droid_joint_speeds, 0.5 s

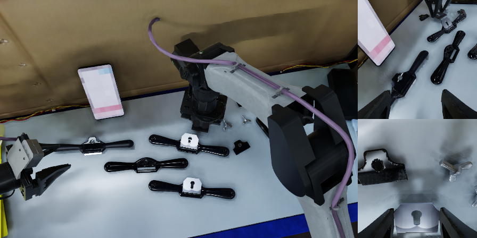R joints 21 136 107 -63 0 45, 418 -71 28, -3 -1 -100, -41 -91 2, 43. L joints 31 118 74 -61 63 107, 354 269 111, 36 -82 -44, -92 -40 1, 50. Camera 112 50 739, 41 -8 -91, -19 -98 0

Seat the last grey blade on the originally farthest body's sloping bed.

[0.30, -0.32, -0.38, 0.31, 0.22, 0.13, 0.57, 0.00, 0.00, 0.00, 0.00, 0.00, 0.00, 0.45]
